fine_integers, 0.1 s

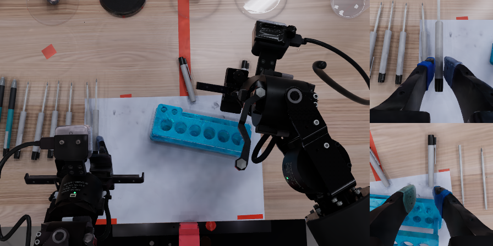R 289 -93 64, 28 5 -96, -17 -98 -10, 20. L 219 144 49, 70 -2 -71, -2 -100 1, 9. Camera 157 8 698, 13 -1 -99, -3 -100 0
28922,-9262,6401,-30241,2803,-4301,1975,21913,14432,4868,28903,-288,11836,902

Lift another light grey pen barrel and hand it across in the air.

29202,-9322,5877,-30736,2579,-4497,2046,21943,14330,4223,29002,-147,11904,0
